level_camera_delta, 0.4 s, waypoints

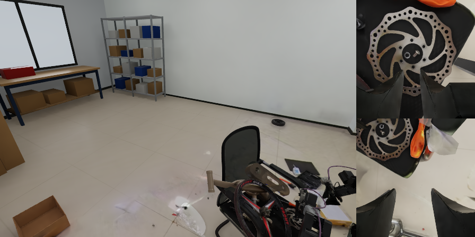R 959 972 796, -65 71 28, 40 1 91, 50. L 788 1065 752, 31 75 59, 90 -3 -44, 22. Camera 1127, 0 43 90, 100 0 0

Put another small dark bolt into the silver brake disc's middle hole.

R500500500500500500501 L418458467506510491494
